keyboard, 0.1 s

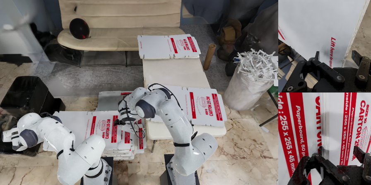R -182 1343 552, -61 79 -1, -79 -61 0, 78. L -768 1349 519, 56 71 43, -78 62 -2, 82. Camera 1152, 0 82 57, 100 -1 0

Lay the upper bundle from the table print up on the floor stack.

R> d2 r1 z10 L> a2 x1
